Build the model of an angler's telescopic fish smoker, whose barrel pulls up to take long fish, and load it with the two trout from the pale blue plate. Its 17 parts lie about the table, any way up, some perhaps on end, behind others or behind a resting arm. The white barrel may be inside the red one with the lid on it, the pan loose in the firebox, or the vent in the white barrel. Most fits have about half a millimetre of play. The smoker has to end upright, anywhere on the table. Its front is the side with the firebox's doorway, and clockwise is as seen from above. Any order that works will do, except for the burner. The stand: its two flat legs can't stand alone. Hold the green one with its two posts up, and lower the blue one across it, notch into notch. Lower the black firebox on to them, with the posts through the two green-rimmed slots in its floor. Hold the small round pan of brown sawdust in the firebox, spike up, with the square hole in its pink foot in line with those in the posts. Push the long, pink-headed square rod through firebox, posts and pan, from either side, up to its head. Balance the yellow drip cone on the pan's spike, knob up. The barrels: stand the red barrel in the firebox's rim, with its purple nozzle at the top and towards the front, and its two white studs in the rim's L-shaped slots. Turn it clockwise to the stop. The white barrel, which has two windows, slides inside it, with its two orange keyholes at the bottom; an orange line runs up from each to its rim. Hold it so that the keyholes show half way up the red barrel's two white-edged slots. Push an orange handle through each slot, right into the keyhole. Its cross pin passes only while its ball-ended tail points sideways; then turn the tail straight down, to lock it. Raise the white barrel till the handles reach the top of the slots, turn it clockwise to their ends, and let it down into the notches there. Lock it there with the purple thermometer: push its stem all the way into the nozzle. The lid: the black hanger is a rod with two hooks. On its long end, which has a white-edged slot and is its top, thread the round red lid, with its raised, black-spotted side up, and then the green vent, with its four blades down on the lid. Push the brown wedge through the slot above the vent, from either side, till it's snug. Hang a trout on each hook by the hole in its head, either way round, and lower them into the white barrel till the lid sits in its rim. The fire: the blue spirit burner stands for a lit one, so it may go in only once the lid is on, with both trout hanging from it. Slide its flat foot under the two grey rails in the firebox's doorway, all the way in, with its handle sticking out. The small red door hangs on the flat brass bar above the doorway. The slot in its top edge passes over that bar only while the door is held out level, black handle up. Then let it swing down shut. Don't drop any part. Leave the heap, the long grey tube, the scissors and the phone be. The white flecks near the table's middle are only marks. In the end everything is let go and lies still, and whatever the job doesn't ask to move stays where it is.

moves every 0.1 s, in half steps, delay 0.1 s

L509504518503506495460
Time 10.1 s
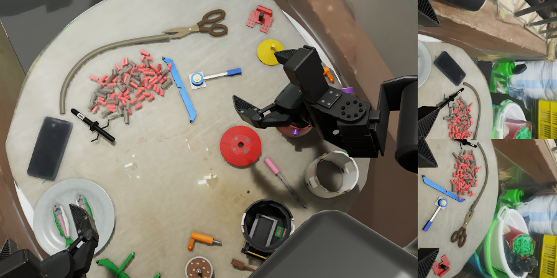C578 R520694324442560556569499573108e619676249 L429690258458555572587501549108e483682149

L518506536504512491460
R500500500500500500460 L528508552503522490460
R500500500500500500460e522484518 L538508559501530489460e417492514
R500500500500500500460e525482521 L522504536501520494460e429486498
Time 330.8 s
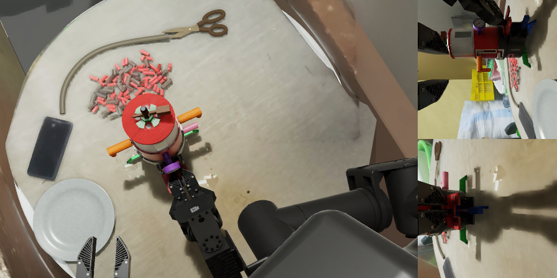C578 R484728279469570565410500457008e588687262 L456700248498515599400497499040e428631139

hold
R501502498507500504493
R502504496516500508493
R504508493522500509493
R504508493524500510493
R503508495524500510493e513502473
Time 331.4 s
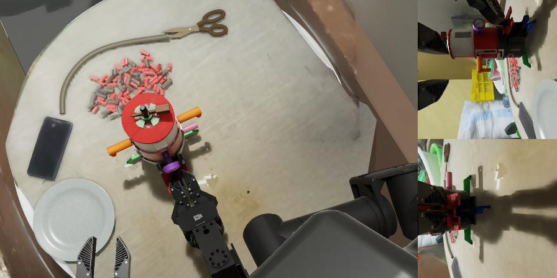C578 R485729279464555576410500457008e590687259 L456700248498515599400497499040e428631139

R503508495521498511493e512502472
R503506495511500505493
R502504496
hold
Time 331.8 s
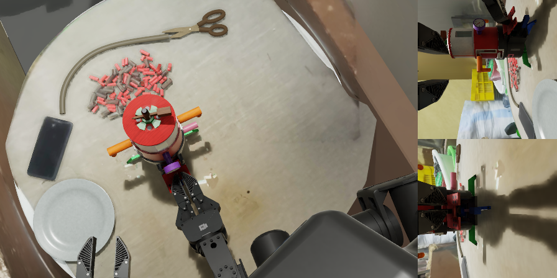C578 R485730278462548579410500457008e592687256 L456700248498515599400497499040e428631139

hold
hold
R500500500500500500527
R500500500500500500527
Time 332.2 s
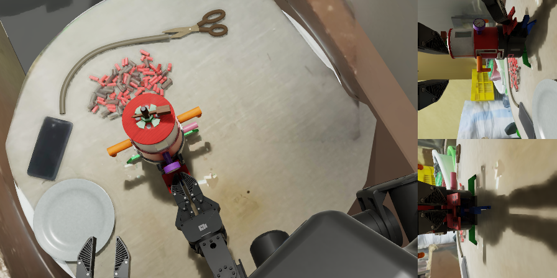C578 R485730278462548579410500457018e592687255 L456700248498515599400497499040e428631139

R501498494501502503522
R501498489502504505509
R504498479504508509500
R506496474506510510500
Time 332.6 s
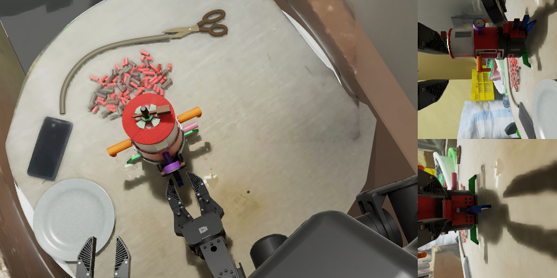C578 R485729276464544582408497461034e591688252 L456700248498515599400497499040e428631139

R506498470504510509500
R504496473504510509500
R504498478503508508500
R503500481502506505500
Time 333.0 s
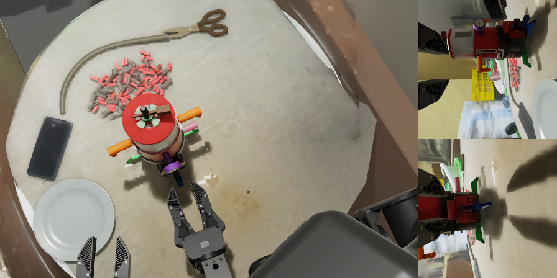C578 R486728272467539586406492467034e589688247 L456700248498515599400497499040e428631139

R503498486502504505500
R502496487504504506500
R504498488503504504500
R502500487501504503500
